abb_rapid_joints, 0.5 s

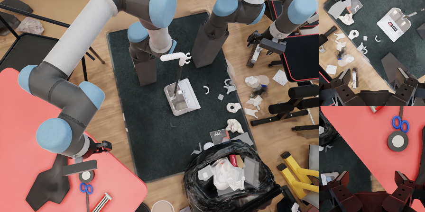R joints -226 -78 73 -92 -84 -38, 540 -569 838, 17 -2 -99, -12 -99 0, 85. L joints -205 -116 116 -88 -91 17, 327 243 750, -3 0 -100, -67 -74 2, 85. Camera 604 -340 1583, -20 7 -98, 33 95 0
T_ROB_R: MoveAbsJ [-225.7,-78.5,73.1,-92.1,-83.9,-38.3], vmax, fine, tool0;
T_ROB_R: g_MoveTo 84.9;
T_ROB_L: MoveAbsJ [-205.0,-116.0,115.6,-88.1,-90.6,17.5], vmax, fine, tool0;
T_ROB_L: g_MoveTo 85.0;

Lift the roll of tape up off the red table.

T_ROB_R: MoveAbsJ [-227.3,-65.8,59.3,-90.6,-83.5,-41.0], vmax, fine, tool0;
